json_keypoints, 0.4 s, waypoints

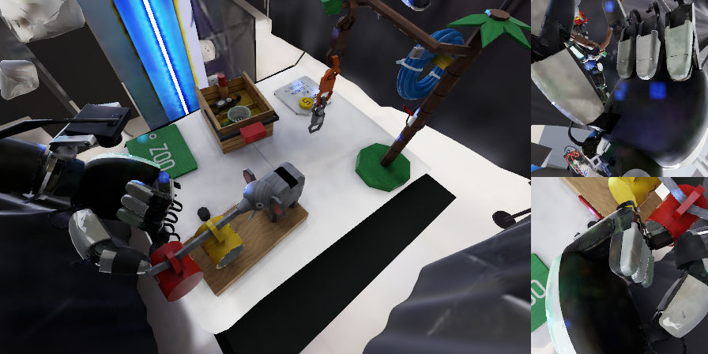R 536 -251 96, 95 -14 -29, 9 -76 65, 2, tips 16 85 74, 15 57 77, 15 73 13, 34 72 4, 50 73 -9. L 494 231 255, 30 -49 -82, 49 -66 57, 34, tips 35 -105 68, 35 -44 70, 19 -73 9, 32 -72 -5, 47 -70 -19. Camera 668 -182 402, -41 33 -85, 60 80 2
{"right": {"points": [422.2, -234.5, 131.7, 534.7, -242.8, 89.3, 536.7, -259.6, 103.7], "thumb": [16.1, 85.3, 73.8], "index": [15.3, 56.8, 76.9], "middle": [14.9, 73.2, 12.6], "ring": [34.2, 71.8, 3.7], "little": [50.2, 73.3, -8.9]}, "left": {"points": [458.0, 290.0, 353.5, 506.9, 213.7, 270.3, 480.5, 249.0, 239.7], "thumb": [35.3, -104.9, 67.7], "index": [34.5, -44.0, 70.0], "middle": [18.7, -72.6, 9.3], "ring": [31.6, -71.6, -4.7], "little": [46.7, -70.3, -18.6]}}

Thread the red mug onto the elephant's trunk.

{"right": {"points": [421.5, -230.3, 129.5, 533.1, -233.4, 84.6, 535.1, -250.3, 95.0], "thumb": [16.1, 85.5, 73.9], "index": [15.3, 56.6, 76.9], "little": [50.2, 73.3, -9.0]}, "left": {"points": [457.9, 290.0, 353.3, 507.6, 212.6, 271.3, 479.7, 249.9, 238.8], "thumb": [35.3, -104.6, 67.6], "index": [34.5, -44.4, 69.9]}}
